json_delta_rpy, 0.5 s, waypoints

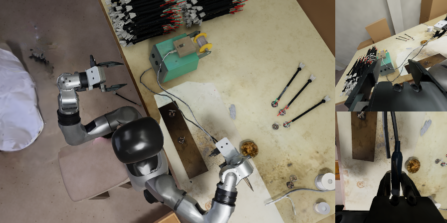R 275 -128 135, 11 25 -96, 97 20 16, 18. L 20 239 331, 95 -9 -29, -19 -93 -32, 59. Camera 14 -166 1153, 11 27 -96, 93 -38 0

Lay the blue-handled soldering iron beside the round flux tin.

{"right": {"position": {"x": 34.1, "y": -33.7, "z": -87.5}, "rotation": {"roll": -11.8, "pitch": -4.4, "yaw": -6.7}, "grip": 0.00}, "left": {"position": {"x": 0.1, "y": -0.1, "z": 0.1}, "grip": 0.73}}
